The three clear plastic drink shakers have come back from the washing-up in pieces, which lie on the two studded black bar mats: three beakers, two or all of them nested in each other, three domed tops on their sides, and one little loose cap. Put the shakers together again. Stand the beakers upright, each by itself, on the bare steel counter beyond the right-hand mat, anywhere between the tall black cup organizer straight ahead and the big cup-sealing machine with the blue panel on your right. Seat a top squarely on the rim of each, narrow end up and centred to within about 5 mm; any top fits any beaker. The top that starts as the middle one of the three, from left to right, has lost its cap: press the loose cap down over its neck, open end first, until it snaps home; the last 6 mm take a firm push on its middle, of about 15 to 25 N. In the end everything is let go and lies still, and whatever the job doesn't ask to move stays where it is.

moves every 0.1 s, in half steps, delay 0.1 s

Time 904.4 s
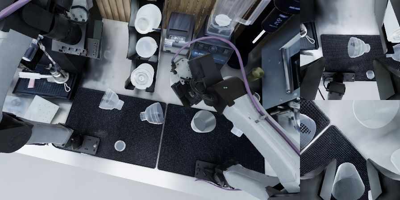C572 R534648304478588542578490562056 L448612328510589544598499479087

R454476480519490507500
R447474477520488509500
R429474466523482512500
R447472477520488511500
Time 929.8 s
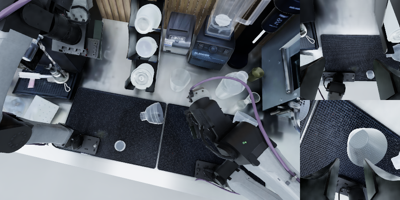C572 R544649277494587548594488533044 L448612328510589544598499479087

R490498500
R496500501
hold
hold
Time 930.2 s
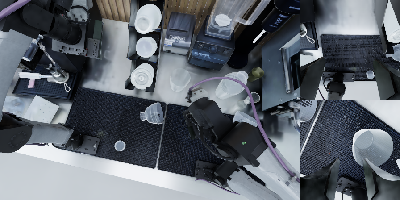C572 R542649276490587547594492533044 L448612328510589544598499479087

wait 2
R496500513506500501500
R492502522511498502500
R493520528510498500500
R499540527508498497500
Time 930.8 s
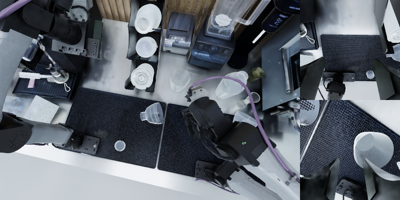C572 R540649278488586550594493533044 L448612328510589544598499479087

R508556519505498493500
R511560516503498493500
R514554512503500493500
R516548509501500494500
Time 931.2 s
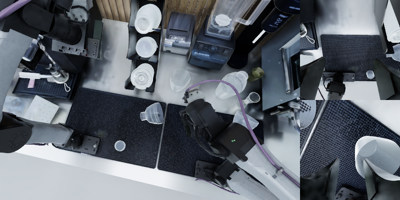C572 R540657279489586550594493533044 L448612328510589544598499479087

R515538505501498494500
R517532503501498492500
R513520502501498494500
R511512502501498494500
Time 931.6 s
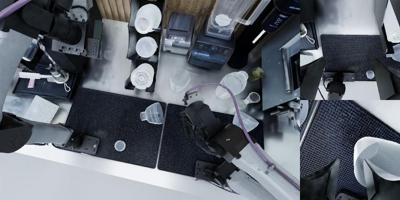C572 R542663279490587549594492533044 L448612328510589544598499479087

R511508502501498494500
R511508502501498494500
R513508502499498492460
R512508500499498492460
